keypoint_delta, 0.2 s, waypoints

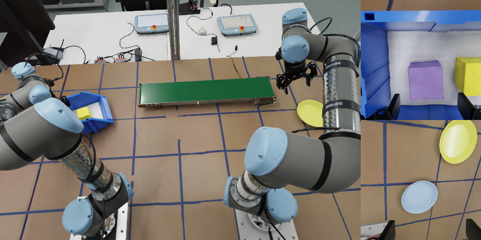R 480 739 584, 38 89 -25, 92 -34 18, 88. L -644 943 610, 0 100 0, 92 0 39, 74. Camera 1096, -2 86 51, 100 2 0

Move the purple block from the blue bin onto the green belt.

R500500500 L499566498502501506498501494
